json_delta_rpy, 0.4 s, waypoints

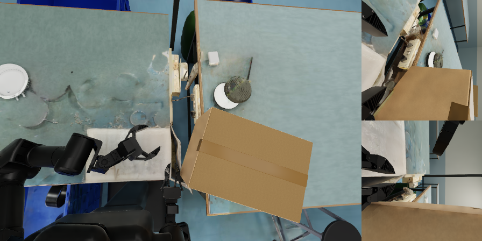R 218 -250 53, 99 -6 -14, -6 -100 0, 20. L 355 -175 141, 44 -76 -48, -86 -50 0, 94. Camera 304 -200 857, 16 -11 -98, -2 -99 11

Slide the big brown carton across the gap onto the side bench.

{"right": {"position": {"x": 2.5, "y": -10.7, "z": 5.3}, "rotation": {"roll": 0.1, "pitch": -0.7, "yaw": -1.4}, "grip": 0.20}, "left": {"position": {"x": 1.9, "y": 2.8, "z": 2.2}, "rotation": {"roll": 0.0, "pitch": -0.2, "yaw": 0.0}}}
